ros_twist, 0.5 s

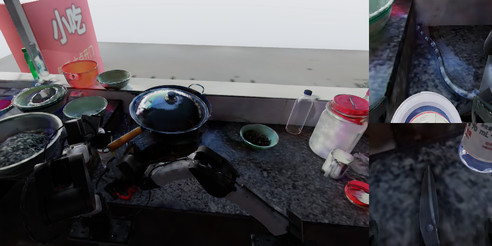R 197 335 23, 31 76 -57, 93 -37 1, 97. L 315 404 170, 91 2 -42, 2 -100 -1, 74. Camera -328 -14 751, 79 8 -60, 11 -99 0

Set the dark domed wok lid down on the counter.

right_twist: {linear: {x: -0.043, y: -0.156, z: 0.097}, angular: {x: -0.03, y: 0.02, z: 0.00}}
right_gripper: {position: 0.098}
left_twist: {linear: {x: -0.007, y: -0.003, z: 0.041}, angular: {x: -0.02, y: 0.01, z: 0.00}}
left_gripper: {position: 0.075}
